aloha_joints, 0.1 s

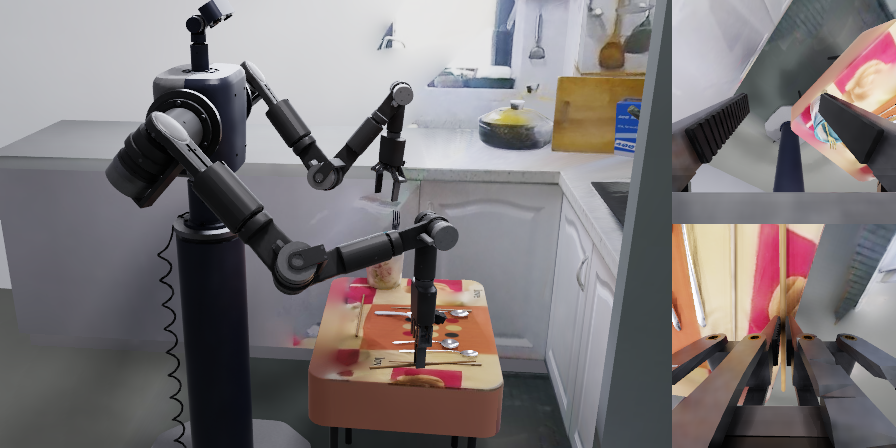R joints -42 73 54 -67 37 102 10, 556 -279 53, -1 0 -100, 24 -97 0, 6. L joints -130 -106 88 -102 23 146 -31, 446 412 221, -9 1 -100, 65 -75 -7, 74. Camera 521 -1772 926, -10 93 -34, 99 11 0
[-2.266, -1.851, 1.540, -1.781, 0.408, 2.545, -0.549, 0.98, -0.735, 1.283, 0.942, -1.161, 0.649, 1.774, 0.183, 0.08]

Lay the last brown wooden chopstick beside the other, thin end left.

[-2.261, -1.850, 1.540, -1.787, 0.410, 2.548, -0.548, 0.98, -0.732, 1.274, 0.949, -1.183, 0.657, 1.787, 0.195, 0.00]
